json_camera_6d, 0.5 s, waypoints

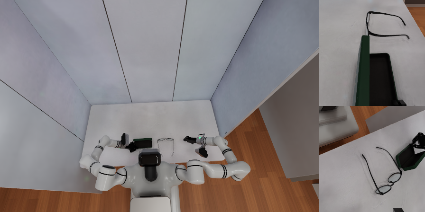R 203 270 1332, -60 12 79, -68 -60 -42, 0. L -196 366 1451, 66 32 68, 7 88 -47, 5. Camera 1474, 0 -48 -88
{"right": {"position": [0.203, 0.270, 1.332], "rotation": [-0.427, 0.789, -0.442, -0.676, -0.603, -0.424], "gripper": 0.000}, "left": {"position": [-0.196, 0.366, 1.451], "rotation": [0.749, -0.361, -0.556, 0.071, 0.878, -0.474], "gripper": 0.005}}

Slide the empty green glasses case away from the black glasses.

{"right": {"position": [0.203, 0.270, 1.332], "rotation": [-0.426, 0.791, -0.440, -0.677, -0.601, -0.424], "gripper": 0.000}, "left": {"position": [-0.196, 0.370, 1.452], "rotation": [0.747, -0.363, -0.557, 0.068, 0.875, -0.479], "gripper": 0.000}}
